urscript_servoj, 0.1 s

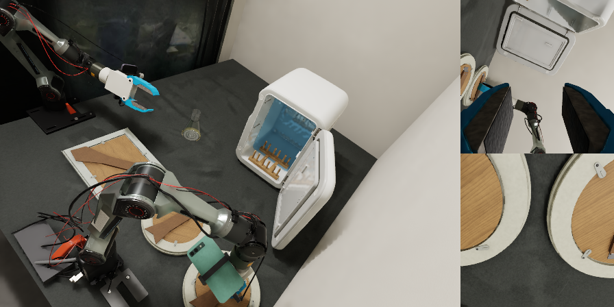R joints -54 104 -75 -3 67 -92, 288 -571 40, 11 1 -99, -22 97 -2, 37. L joints 52 64 -20 51 -53 -15, 277 60 227, 54 -84 -1, 36 22 91, 49. Camera -44 -707 863, 52 50 -69, 83 -50 27
servoj([-0.9419, 1.8179, -1.3085, -0.0548, 1.1617, -1.6100]) # right
rq_move(195) # right
servoj([0.9089, 1.1231, -0.3496, 0.8859, -0.9179, -0.2605]) # left
rq_move(176) # left

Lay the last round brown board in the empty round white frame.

servoj([-0.9684, 1.8078, -1.2684, -0.0161, 1.1072, -1.6501]) # right
rq_move(222) # right
rq_move(175) # left
